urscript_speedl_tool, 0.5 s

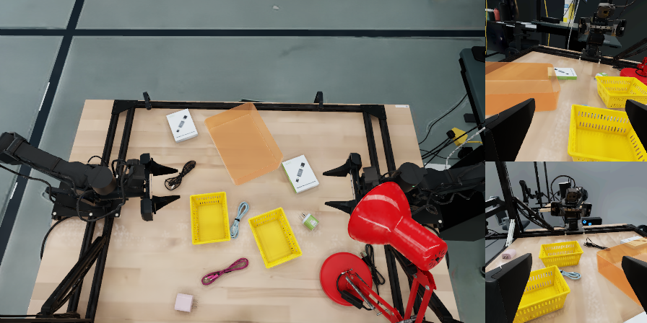R 230 830 319, -100 4 3, 3 7 100, 80. L -192 860 341, 97 17 15, 18 -13 -98, 80. Camera 1023, 0 90 43, 100 0 0

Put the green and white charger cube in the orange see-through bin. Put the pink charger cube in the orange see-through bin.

speedl(in_tool([-0.096, -0.031, 0.027, -0.45, -1.04, 0.49]), a=5) # right
rq_move(39) # right
speedl(in_tool([-0.122, 0.255, -0.009, 0.01, -1.17, 0.31]), a=5) # left
rq_move(23) # left
